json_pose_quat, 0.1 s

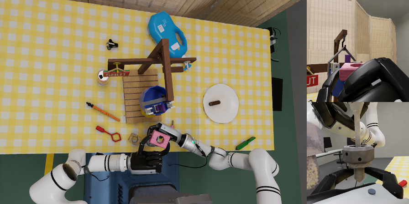R 271 45 141, -50 84 21, 83 53 -16, 16, tips -7 81 131, -5 122 138, -14 89 85, -32 88 81, -51 93 79. L 285 47 288, 86 -36 37, -38 -93 -1, 61, tips 13 57 135, 15 136 143, 20 86 84, 37 87 77, 56 94 73. Camera 347 258 1032, 10 -25 -96, -1 -97 25
{"right": {"position": [0.271, 0.045, 0.141], "rotation": [0.706, -0.353, -0.519, -0.329], "gripper": 0.016, "thumb": [-0.007, 0.081, 0.131], "index": [-0.005, 0.122, 0.138], "middle": [-0.014, 0.089, 0.085], "ring": [-0.032, 0.088, 0.081], "little": [-0.051, 0.093, 0.079]}, "left": {"position": [0.285, 0.047, 0.288], "rotation": [0.156, 0.548, -0.113, 0.814], "gripper": 0.061, "thumb": [0.013, 0.057, 0.135], "index": [0.015, 0.136, 0.143], "middle": [0.020, 0.086, 0.084], "ring": [0.037, 0.087, 0.077], "little": [0.056, 0.094, 0.073]}}

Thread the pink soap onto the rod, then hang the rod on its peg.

{"right": {"gripper": 0.000, "thumb": [-0.007, 0.080, 0.131], "index": [-0.005, 0.121, 0.138]}, "left": {"position": [0.286, 0.047, 0.281], "rotation": [0.155, 0.547, -0.112, 0.815], "gripper": 0.016, "thumb": [0.013, 0.056, 0.135]}}
